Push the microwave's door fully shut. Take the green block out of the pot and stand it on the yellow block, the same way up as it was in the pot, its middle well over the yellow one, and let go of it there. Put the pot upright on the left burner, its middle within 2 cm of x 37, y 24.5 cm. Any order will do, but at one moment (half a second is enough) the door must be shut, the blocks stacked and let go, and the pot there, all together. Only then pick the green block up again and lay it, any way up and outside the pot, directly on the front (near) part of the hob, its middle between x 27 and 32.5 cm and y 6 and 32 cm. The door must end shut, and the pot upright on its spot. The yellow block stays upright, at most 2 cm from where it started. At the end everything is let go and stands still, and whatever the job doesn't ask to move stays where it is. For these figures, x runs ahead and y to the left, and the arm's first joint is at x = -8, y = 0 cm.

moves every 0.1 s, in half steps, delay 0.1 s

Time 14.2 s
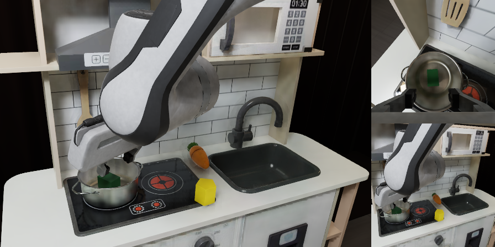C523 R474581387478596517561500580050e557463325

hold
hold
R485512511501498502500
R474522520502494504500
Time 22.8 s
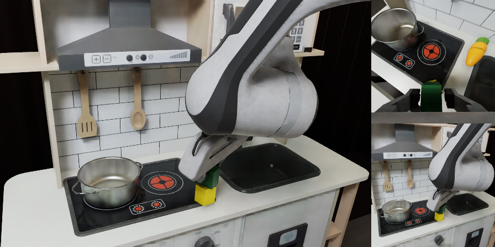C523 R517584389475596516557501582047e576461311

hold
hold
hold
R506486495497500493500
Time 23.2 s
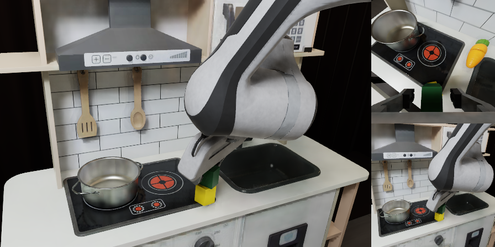C523 R516585390474595517556501583056e576461312

R513470490492500486500
R518454487487500482500
R522440490486504478500
R521448493493506484500
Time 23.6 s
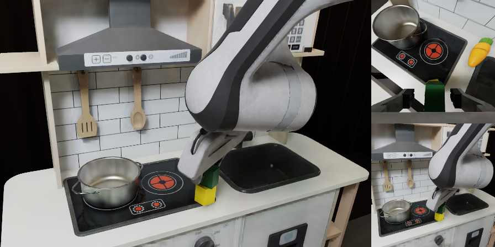C523 R516583388479597512554502584056e576461309

R520462496497506488500
R518480496499506492500
R518490496499506492500
R516494497499506492500
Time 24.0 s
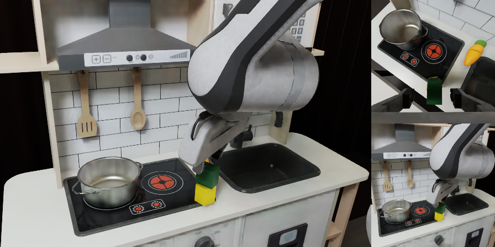C523 R517578388481598510554502584056e578462303

R516494497499506492500
R513492499499504494500
R508492499
R504494498
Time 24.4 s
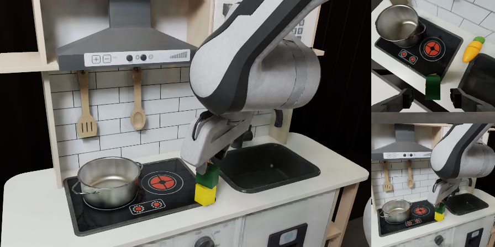C523 R519578388485598510556501583056e578462302

hold
hold
hold
hold
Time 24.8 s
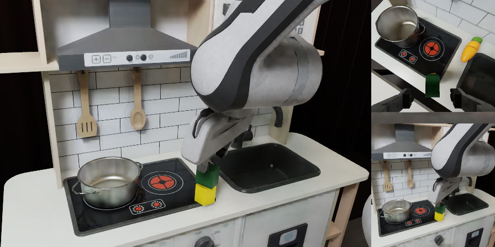C523 R519577388485598510556500583056e578462301

hold
R492518508
R485534515
R481548517500496500500
R478558519
R480546513
R483532510
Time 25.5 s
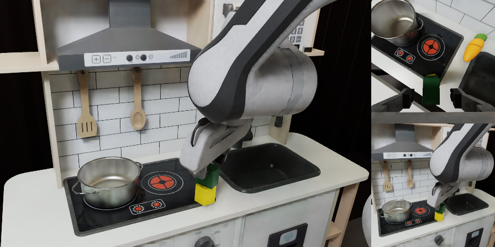C523 R519582388486599510557500582056e575462306

R484516507501494502481
R484506507502496504481
R484504507502496504500
R485504506502496504505
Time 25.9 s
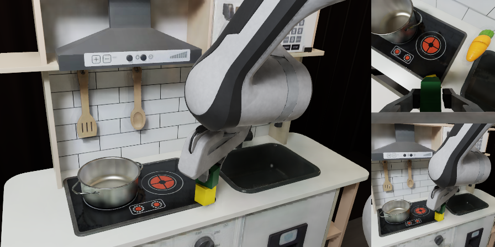C523 R518584389487599509556500583033e573461309

R485504506502496504500
R487504506
R494506505
R497504503499498503479
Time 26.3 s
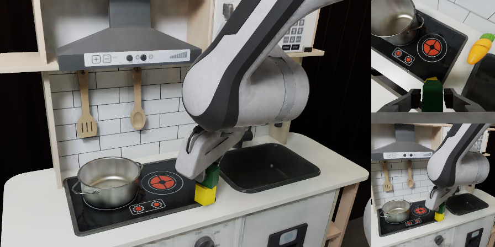C523 R517584389486599510555500583035e573461310

R502502504499500503479
R501500502500500500490
R502500499500500500490
R501500497500500500490
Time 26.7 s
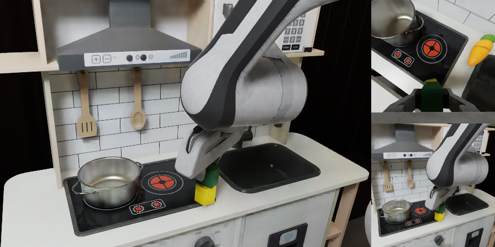C523 R516585390485598509555500584026e572461311

R486488498
R472476495
R444480492
R421486489
R432494489
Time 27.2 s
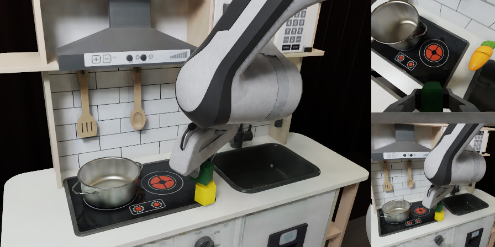C523 R512583390484598510553500585026e571461312

R439520490
R449542494497504497490
R464554498497506497490
R474558501499506498490
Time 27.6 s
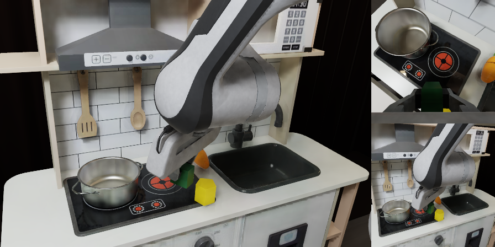C523 R503585388484598510553500585026e567461316

R484552503
R488544503
R490526502
R489512500
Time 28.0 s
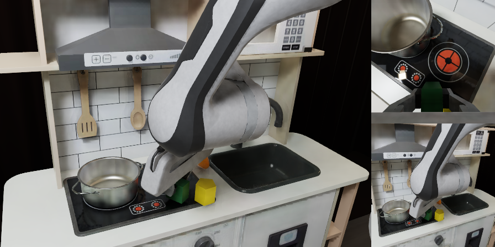C523 R502593388485598509553500585026e561462324

R489500500
R493498499
R494498496500504500516
R494498496500504500516
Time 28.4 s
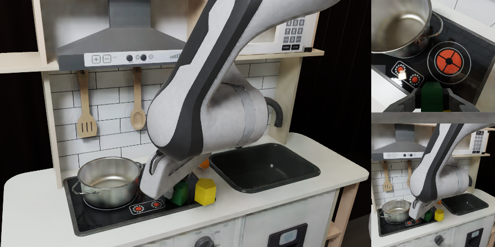C523 R502595388485598509554500584027e560463325

R495498498500502500513
R496498500
R499498503
hold
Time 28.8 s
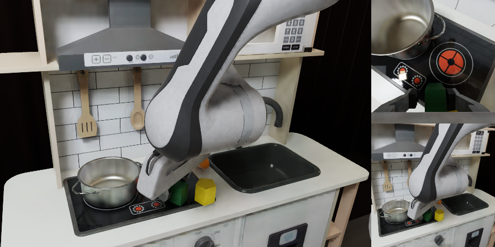C523 R500594388485598509555501584041e560463325

R512466497
R522432490
R539402478
R554380469
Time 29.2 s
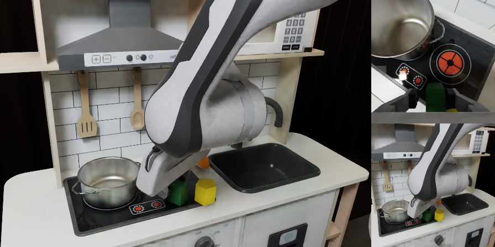C523 R501591388485598509555501584041e562462322

R556390469502500499536
R555408467502500499536
R546444471502500499522
R536472477
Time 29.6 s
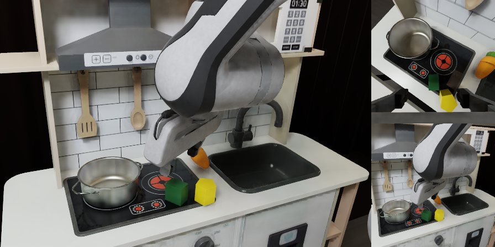C523 R504576386484598510555500584077e572461308

R529492481
R524500485
R523500488
R521500488
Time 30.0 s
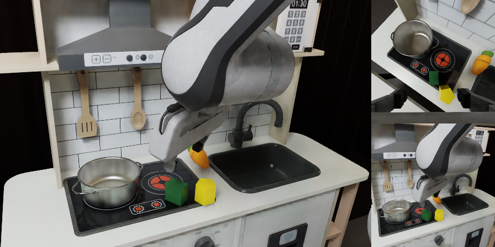C523 R506575385484598510555500584078e576462303

R517498490
R512496492
R506496495
R504496498
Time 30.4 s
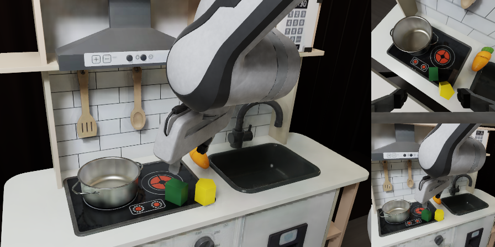C523 R508574383485598510555500583078e577462302

hold
hold
hold
R499502503
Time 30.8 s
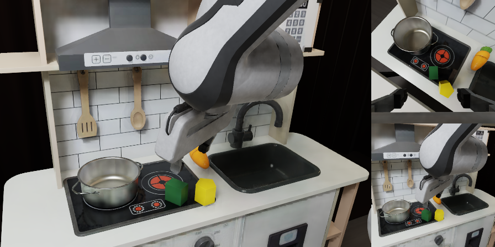C523 R509574383485598510555500584078e578462301

R499502503
R497502503
R496502502
R496502502
R496502502
R496502502
R496502502
R496502502
hold
R497500503
R497498503
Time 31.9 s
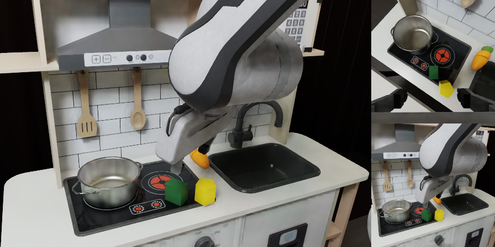C523 R509574383485598510555500584078e578462301

R497498503
R497498503
hold
hold
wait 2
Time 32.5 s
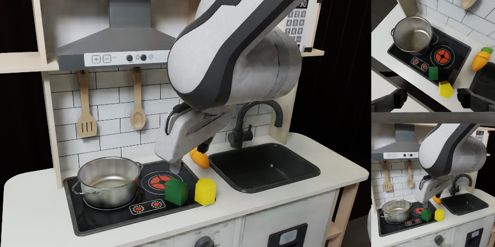C523 R508574383485598510555500584078e577462301

hold
hold
hold
hold
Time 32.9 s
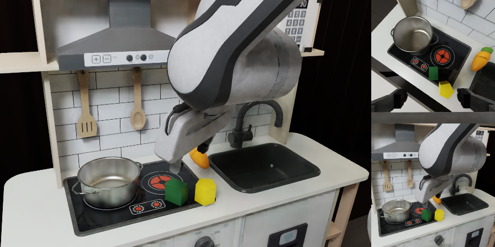C523 R508574383485598510555500584078e577462301

hold
hold
hold
hold
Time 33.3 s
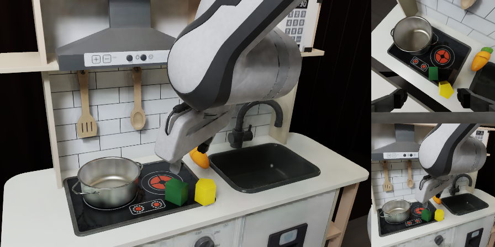C523 R508574384485598510555500584078e577462301

hold
hold
hold
hold
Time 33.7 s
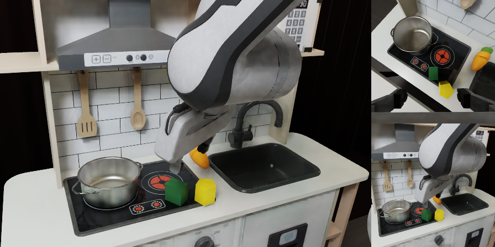C523 R508574384485598510555500584078e577462301

done
